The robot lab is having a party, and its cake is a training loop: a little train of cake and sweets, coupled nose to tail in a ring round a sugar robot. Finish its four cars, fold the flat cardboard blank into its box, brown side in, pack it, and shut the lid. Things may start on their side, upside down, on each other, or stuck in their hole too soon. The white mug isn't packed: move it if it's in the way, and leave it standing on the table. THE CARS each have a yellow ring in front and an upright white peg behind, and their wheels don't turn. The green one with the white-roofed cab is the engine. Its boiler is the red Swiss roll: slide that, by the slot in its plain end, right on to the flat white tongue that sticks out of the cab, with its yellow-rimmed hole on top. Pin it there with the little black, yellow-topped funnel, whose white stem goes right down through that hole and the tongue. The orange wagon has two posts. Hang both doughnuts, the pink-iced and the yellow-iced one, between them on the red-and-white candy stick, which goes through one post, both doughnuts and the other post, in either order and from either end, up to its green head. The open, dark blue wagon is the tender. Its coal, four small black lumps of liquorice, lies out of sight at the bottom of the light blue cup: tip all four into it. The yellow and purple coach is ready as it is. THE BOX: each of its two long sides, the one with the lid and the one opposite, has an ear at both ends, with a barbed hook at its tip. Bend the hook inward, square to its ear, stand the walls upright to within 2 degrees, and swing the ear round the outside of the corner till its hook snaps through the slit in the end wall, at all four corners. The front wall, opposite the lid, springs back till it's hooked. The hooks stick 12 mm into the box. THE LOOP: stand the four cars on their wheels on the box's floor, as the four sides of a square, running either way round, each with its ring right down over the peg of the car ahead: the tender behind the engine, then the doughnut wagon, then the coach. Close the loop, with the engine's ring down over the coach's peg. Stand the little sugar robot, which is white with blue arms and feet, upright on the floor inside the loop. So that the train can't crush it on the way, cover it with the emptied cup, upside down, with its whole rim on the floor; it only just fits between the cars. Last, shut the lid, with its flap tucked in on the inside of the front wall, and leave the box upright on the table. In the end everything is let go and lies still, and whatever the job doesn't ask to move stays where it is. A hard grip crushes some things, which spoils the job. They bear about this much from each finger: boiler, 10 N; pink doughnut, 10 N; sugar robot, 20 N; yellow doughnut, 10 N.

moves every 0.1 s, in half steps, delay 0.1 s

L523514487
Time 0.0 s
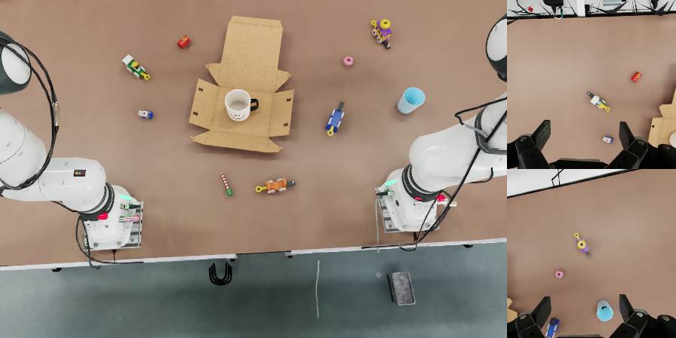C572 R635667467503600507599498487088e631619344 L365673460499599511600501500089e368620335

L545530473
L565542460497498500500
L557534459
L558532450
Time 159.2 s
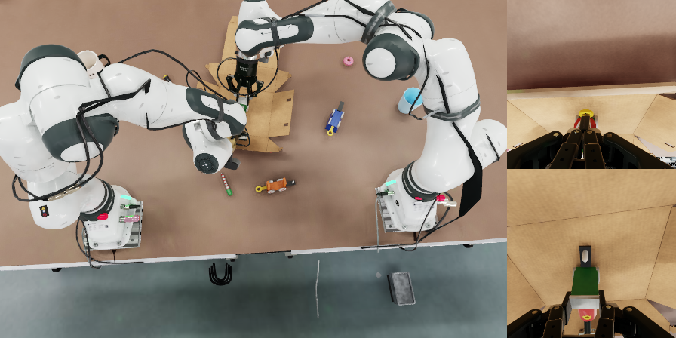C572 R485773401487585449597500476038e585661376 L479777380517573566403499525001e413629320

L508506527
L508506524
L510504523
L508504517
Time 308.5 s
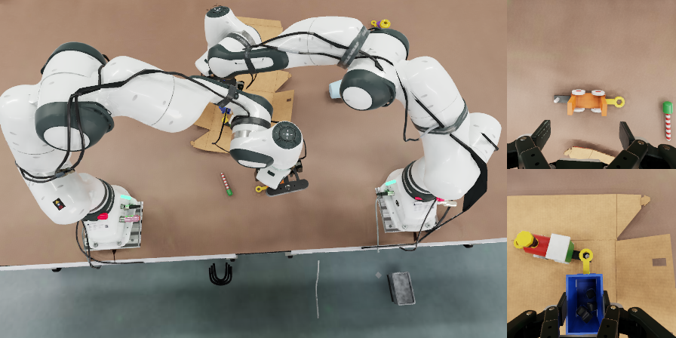C572 R470771401499596474401502511047e570665362 L516761323500600500402500480089e414632326

R495498504
R495498504
R497498502
hold
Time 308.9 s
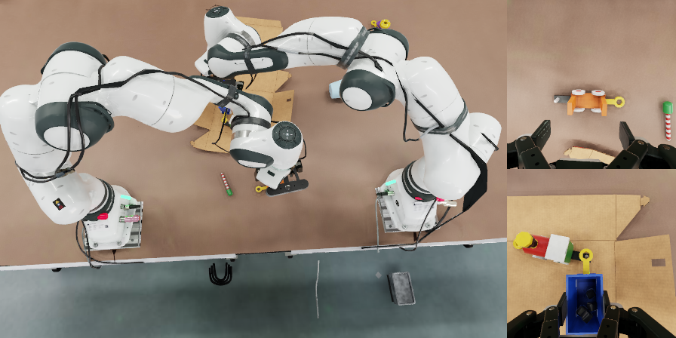C572 R470771400499596474401502511047e570665362 L516761323500600500402500480089e414632326

hold
hold
R501510502
R500514500
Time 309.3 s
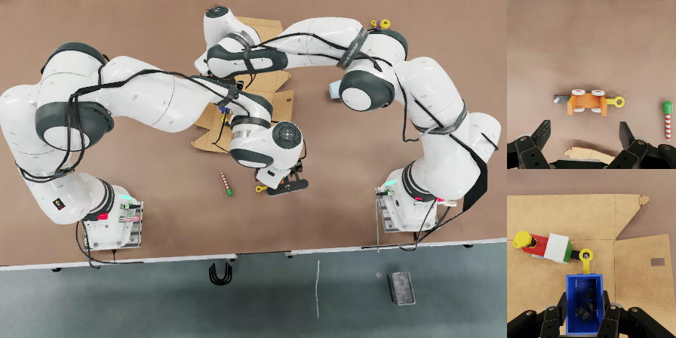C572 R470771401499597474401502511047e569665362 L516761323500600500402500480089e414632326

R500518500
R498520501
R497520502
R495520504
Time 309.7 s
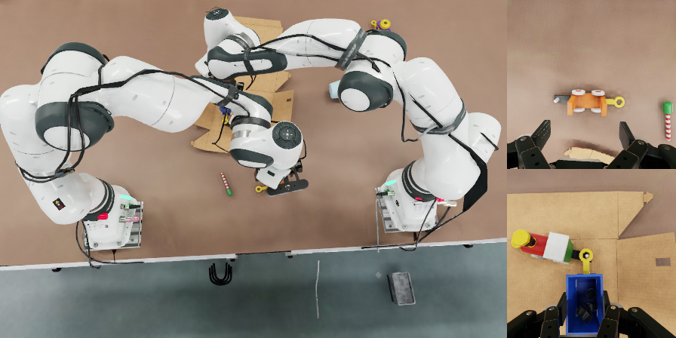C572 R470773400499596474401503511047e569666362 L516761323500600500402500480089e414632326

R495518504
R494512502
R492506503
R492502503
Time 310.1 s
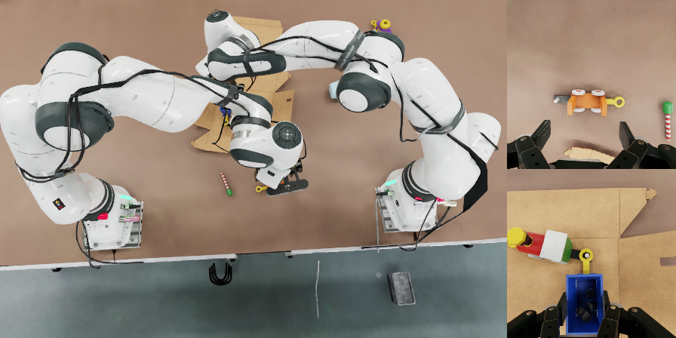C572 R471775400500596473401503512047e568668362 L516761323500600500402500480089e414632326

R494504505
R494504505
R495504504
R497502502
hold
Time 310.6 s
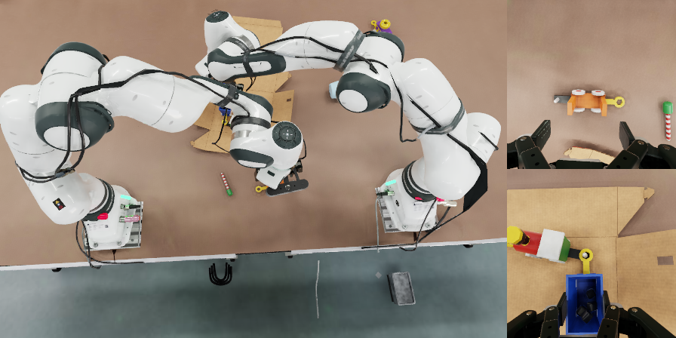C572 R470775401499597474401502512047e568668362 L516761323500600500402500480089e414632326

hold
R502502499500498503514
R502502499500498503514
R503502498498498501514
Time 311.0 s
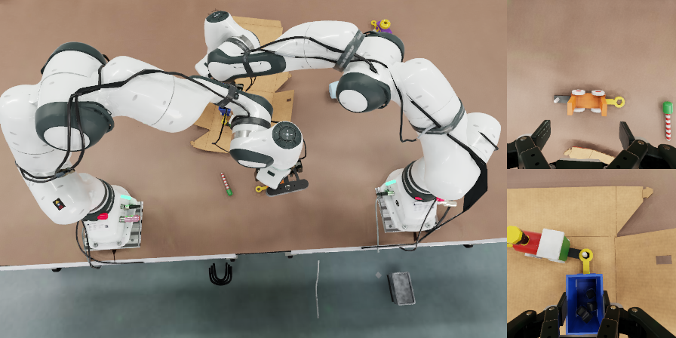C572 R469775401498597474401502512049e568668362 L516761323500600500402500480089e414632326

R505502496498498501509
R506500495
R505498496
R505496496
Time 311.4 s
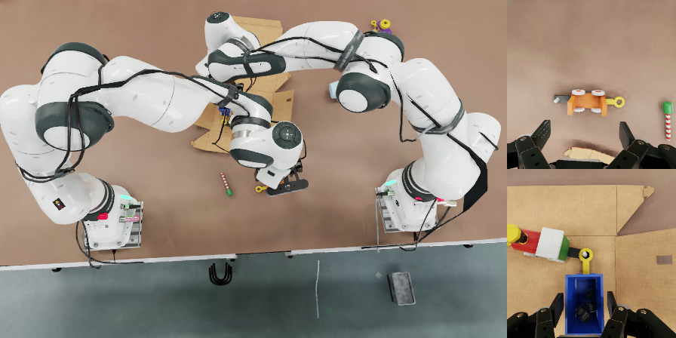C572 R469776401498597475401501511060e568668362 L516761323500600500402500480089e414632326

R503494498
R502494499
R502494499
R503494498
R502468503
R502442509
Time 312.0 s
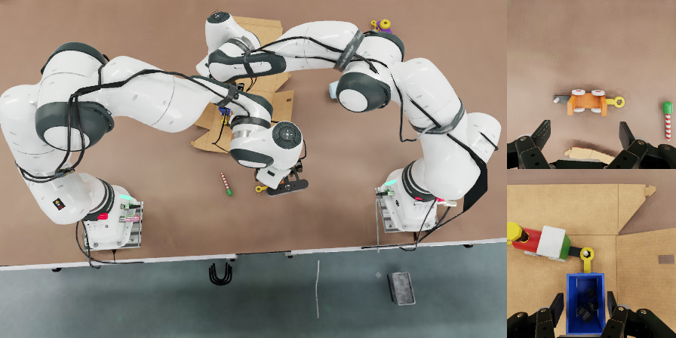C572 R470776402498597475401501511060e569667362 L516761323500600500402500480089e414632326

R504418515
R505404516
R504426512
R501456504
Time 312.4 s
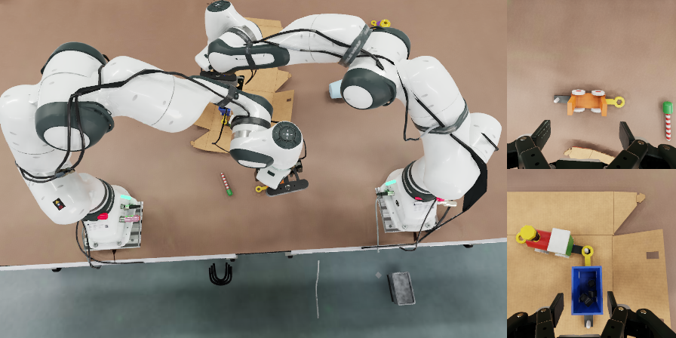C572 R470766404497597475401500511060e570664362 L516761323500600500402500480089e414632326

R499486498
R498502494
R498504494
R498504494
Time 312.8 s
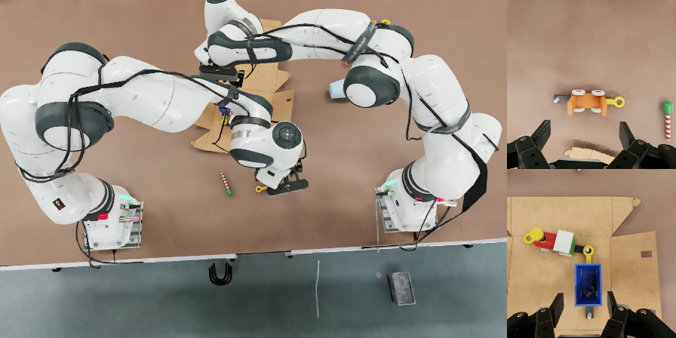C572 R471762405497597475401500511060e571662362 L516761323500600500402500480089e414632326

R496504498
R494504499
R491504502
R491502502
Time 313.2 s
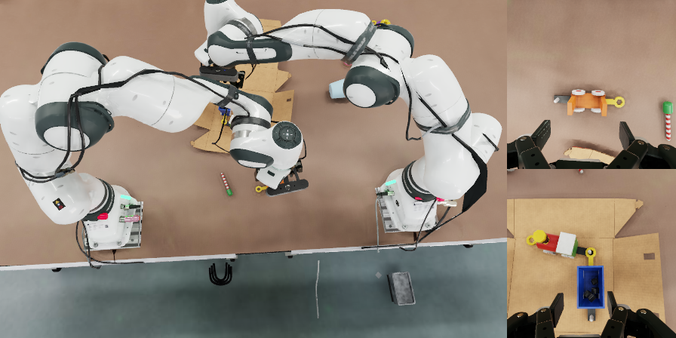C572 R471762404498597474401501511060e571662362 L516761323500600500402500480089e414632326

R494502502
R496500501
hold
hold
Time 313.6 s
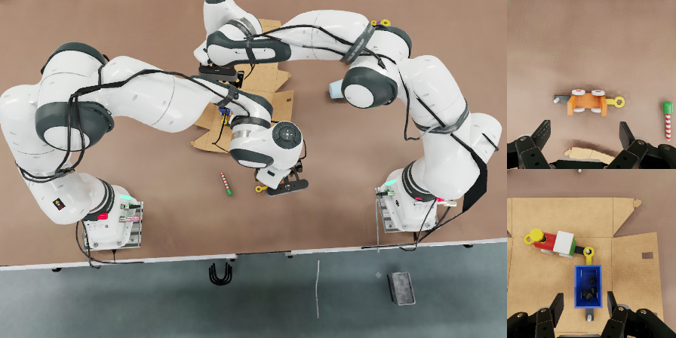C572 R470763405498596474401501511060e571664363 L516761323500600500402500480089e414632326

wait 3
L500524500
L500542500
L499556498
L497552500
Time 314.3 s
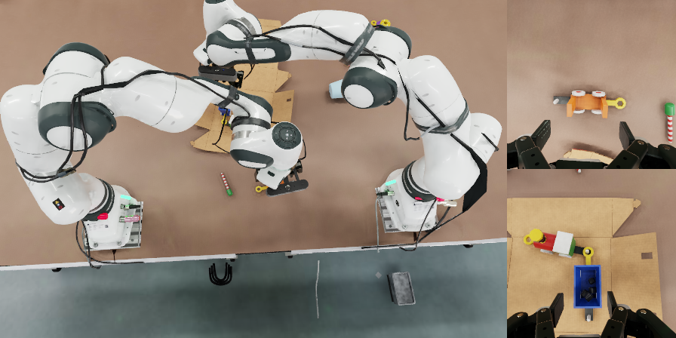C572 R470762405498596474401501511060e571664363 L516764323500600499402500480089e415633327

L498546501
L499536506
L501528507
L502524509506502498500
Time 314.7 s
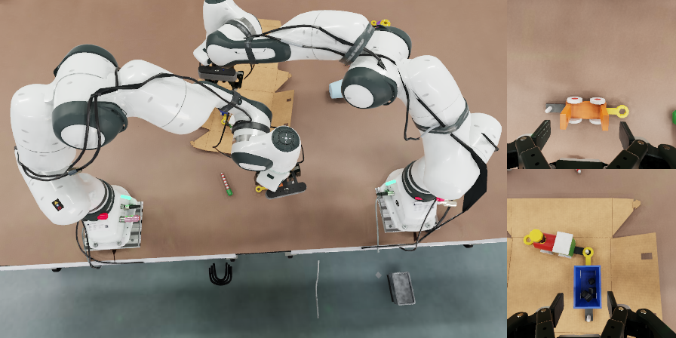C572 R470762404498596474401501511060e571664363 L516770322499600497402499480089e418636328

L502518509506500498500
L502518509506500498500
L501518507506500498500
L501520507506500498500
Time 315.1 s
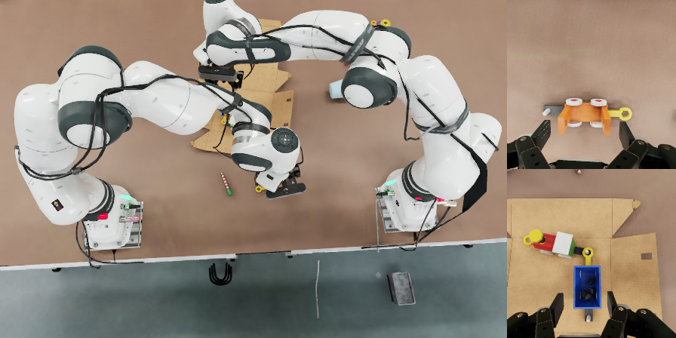C572 R470762404498596474401501511060e571664363 L516774322500600497402499481089e420637329

L499516506507500499500
L499512506507500499500
L499506506507498499500
L502502506506498498500
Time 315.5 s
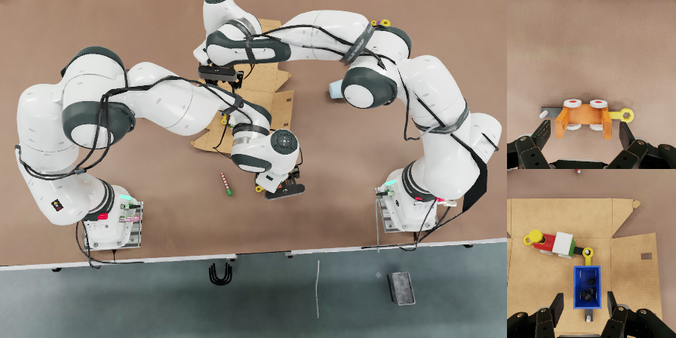C572 R470762404498596474401501511060e571664363 L516776322500600497402499481089e421638329

L501500507506498498500
L501500507507500499500
L499500506
hold
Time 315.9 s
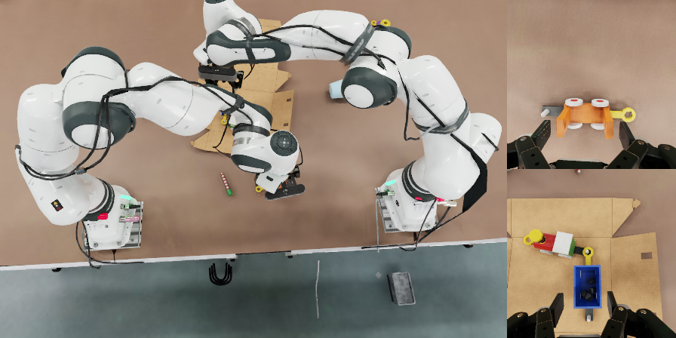C572 R470762405498596474401501511060e571664363 L516776323501600498402500481089e421638329

hold
hold
L497500500498500501460
L497500500498500501460
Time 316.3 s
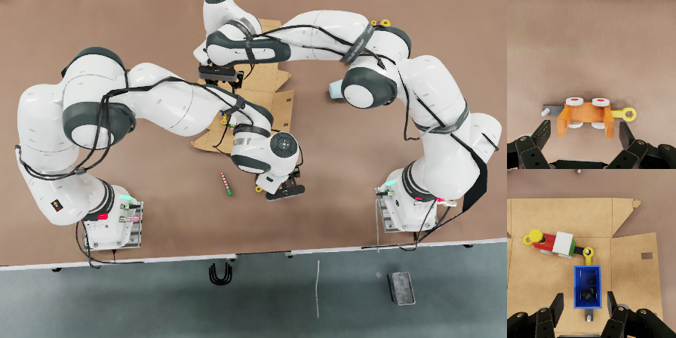C572 R470763404498596474401501511060e571664363 L516776323501600500402501481089e421638329

L497500500498500501460
L497500500498500501460
L497500500498500501460
L497500500498500501460
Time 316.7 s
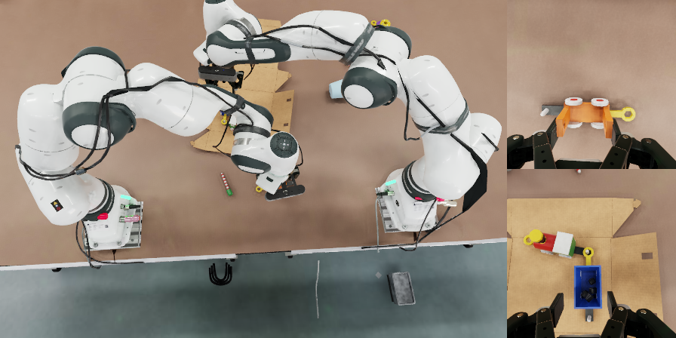C572 R470763404498596474401501511060e571664363 L516776323501600500402501481067e421638329

L497500500498500501460
hold
hold
hold
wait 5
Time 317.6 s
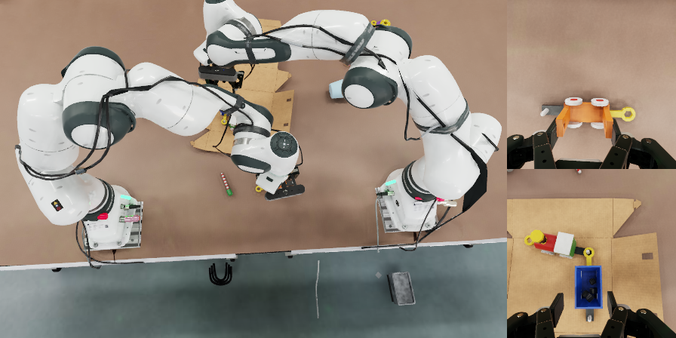C572 R470762404498596474401501511060e571663362 L516776323500600500402500481067e421638329

hold
hold
hold
R525500516504508495500 L502474499
R552500531508514491500 L502448499
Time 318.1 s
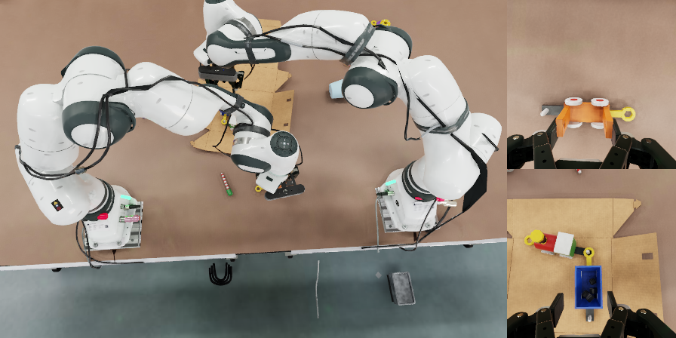C572 R471762404498596474401501511060e571663362 L516776323500600499402500481067e420638329

R574498544510520487500 L503422500
R563496535510514490500 L504424505
R567494534511516489500 L501408512505500496490
R571496536511516489500 L497400515506500498490
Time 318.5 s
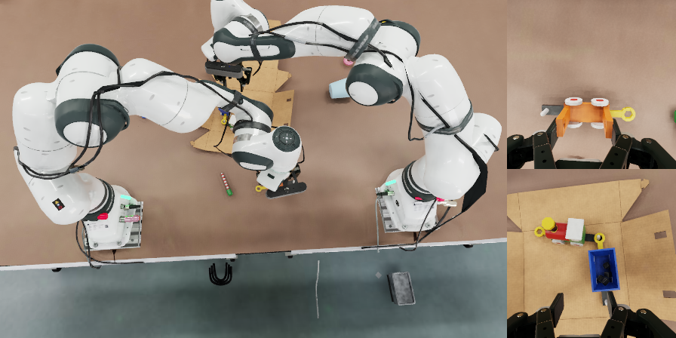C572 R478763410501597477402506519060e573660362 L516771323499600497402499481067e419637329

R582500543515520486500 L493390518
R568500536511514489500 L493408518506502498490
R572500538513514487500 L489418539505504496490
R575500541515514486500 L483428556505506496490
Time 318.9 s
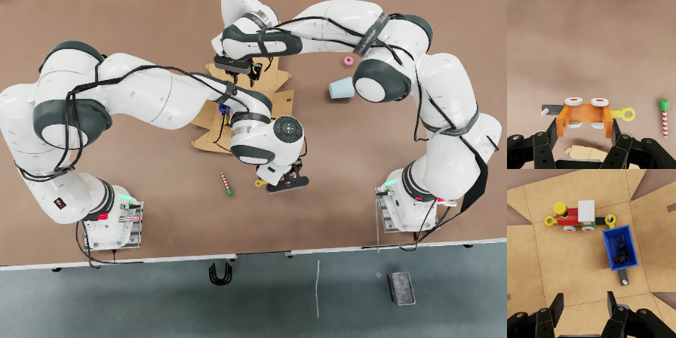C572 R488762415504598480405510530060e576654361 L516759324499600497402499481067e413632327

R584500549518516484500 L476430574503506498490
R568500539515512486500 L478444560503504498490
R568500539515512486500 L476452567505506496490
R572500540516512485500 L473458569506508498490
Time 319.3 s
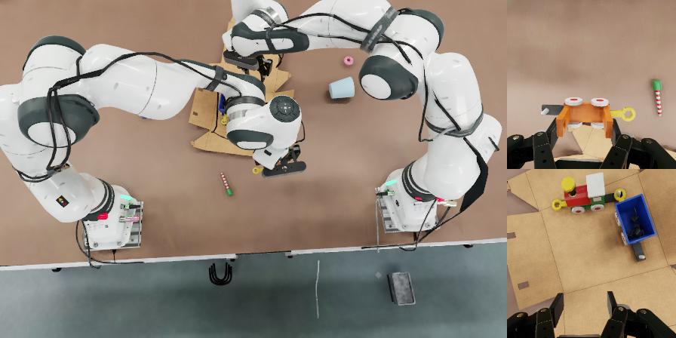C572 R498762420508598483409514539060e579650361 L514751332499600497401499484067e408628326

R581500549518514484500 L468462580506508498490
R566500540515510486500 L472466565504506499490
R567498541515512486500 L471470570506506498490
R569498543516512485500 L470472576506508498490
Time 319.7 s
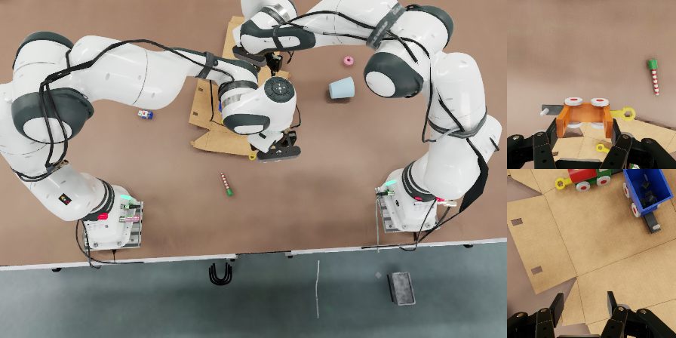C572 R509762426513598487415518549060e581647360 L510748344499600497401499489067e405627328

R578498548517514482500 L468472586506508498490
R563498539516510485500 L472474572506506498490
R565498541516510485500e518488507 L470474576506506498490
R569498543515512483500e519490508 L471476580506506498490
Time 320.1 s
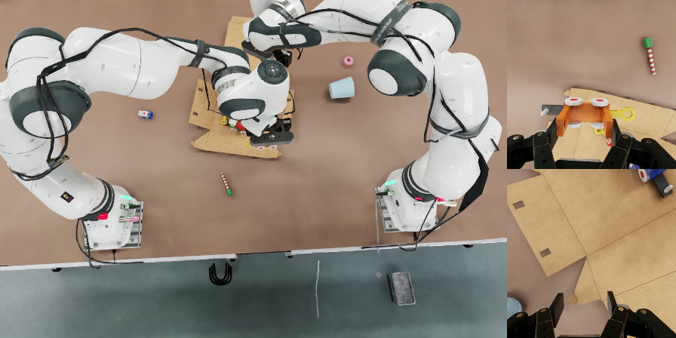C572 R520761432518598490421521558060e583645360 L507747355499600498400499493067e403627330

R576498550517514482500 L470476589506508498490
R562498541513510487500 L476476574504506499490
R566498543513510485500 L477478578504506499490
R570496544515512483500 L478480580504508499490
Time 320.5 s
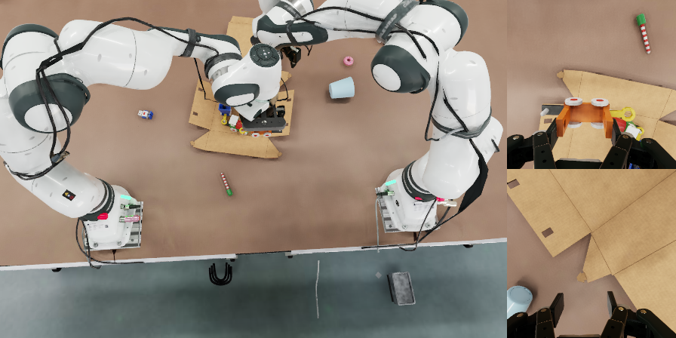C572 R530761438524597493429522566060e585644361 L502747366499600498400499497067e401627332

R576496550517514482500 L479482590503508498490
R562496541513510485500 L485484575503506498490
R565496541513510485500 L486490579503506498490
R569494543514512482500 L487496581503508498490
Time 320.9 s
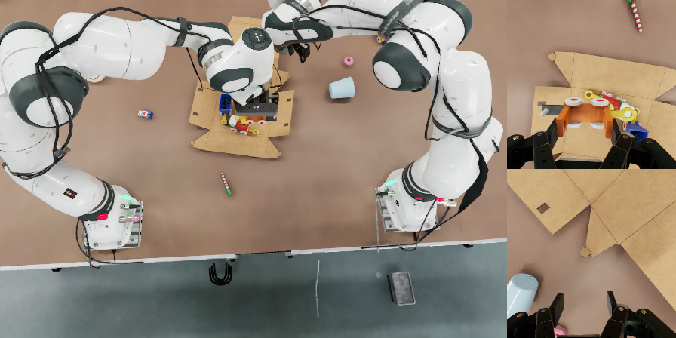C572 R539761443528596495436523573060e586643362 L498746376499600499400499501067e399627334

R578494548515514481500 L486502589503508498490
R563494539512510483500 L492502577502506499490
R567494541512510483500 L493506582503506500490
R572496543512512480500 L492508587504508499490
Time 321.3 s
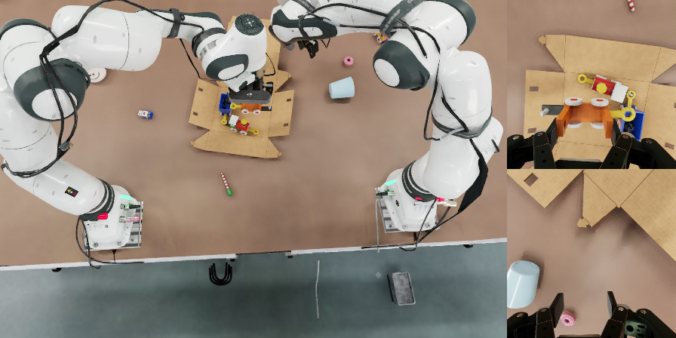C572 R549761449533594496444522580060e587643362 L494746387500600498400500505067e398628337

R581496549514514479500 L489510597504510499490
R565498541511510481500 L491508583506508501490
R567498544511510481500 L489516587506508501490
R571500549511512479500 L487522588508508501490
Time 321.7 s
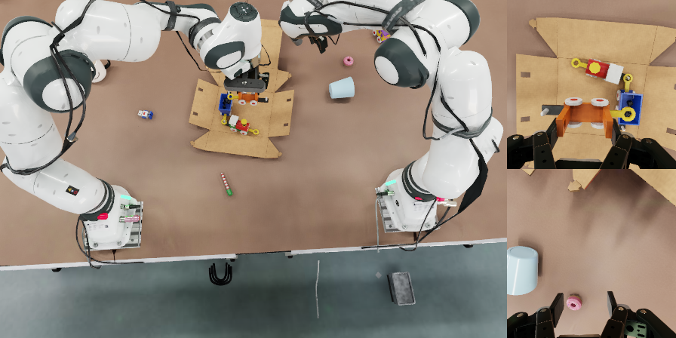C572 R560760454538592498455521587060e589643363 L491749398501600497400501509067e398631343

R580502554513514477500 L485530598508510501490
R562506548510510480500 L490522581508508501490
R563508552511510479500 L497528571508506501490
R569506556512512476500 L501532560508506501490
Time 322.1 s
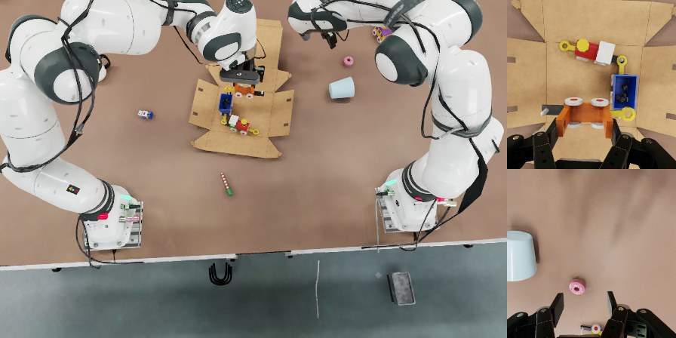C572 R571759459543590497464520591060e590643365 L488754408500600496401501513067e399634348

R577504564513514475500e498538540 L503538556510506500490
R557504557510508477500e498536537 L506528546510506500490
R558504561511510479500 L506528541510504500490
R562504563511512479500 L505528536510504500490
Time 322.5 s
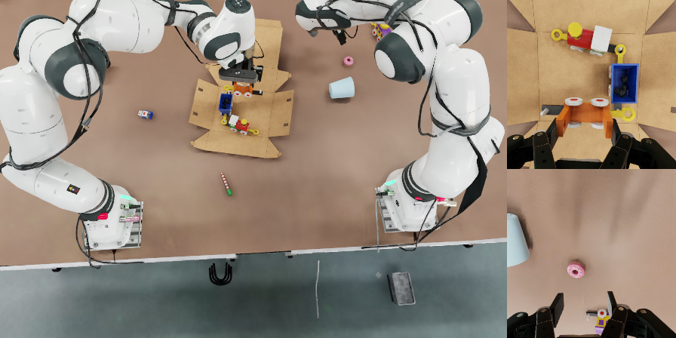C572 R582759464549587497474518595060e591645367 L487760412500600496401501515067e400638352

R570504567512514476500 L507530535510502500490
R554504560508510478500 L507522532510502500490
R559504563510510477500 L507526532510502500490
R564504567512512476500 L509528531511502501490
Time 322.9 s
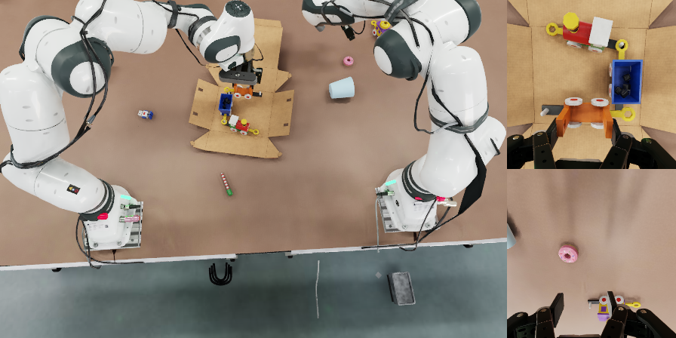C572 R591759469553585495485515598060e592647371 L486764413500600495401501515067e400640354

R575504571512514473500 L506532531511502501490
R558504561510510477500 L508524529511502501490
R560504565510510477500 L511512527513502500490
R566504565510512474500 L511502527513502500490
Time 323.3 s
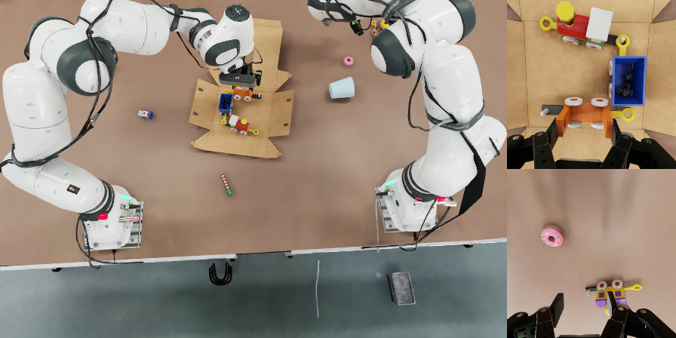C572 R600758474557582494494512599060e592651374 L486769414500600495401501515067e401642356

R571502569510514474500 L511494524513502500490
R561504562509510475500 L510492525511502501490
R554506560508508478500 L508492524511502501490
R546506553507506479500 L508494519510500503490
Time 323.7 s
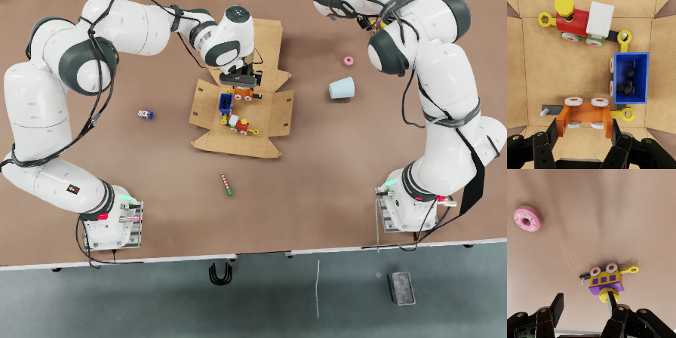C572 R611758481562578491505507600060e593656379 L486770415500600496401501516067e402643357

R540504548507504479500 L506496511507498502490
R534502544505502481500 L504500505
R529502541504502482500
R525502539504500482500
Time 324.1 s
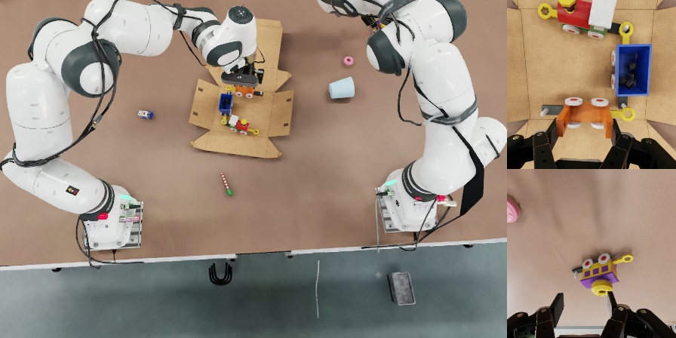C572 R616758484564576490510504599060e594660381 L487769417500600500401500516067e403643356

R523504536502500483500
R521506534503500485500
R523506533503500485500
R522506531503500485500
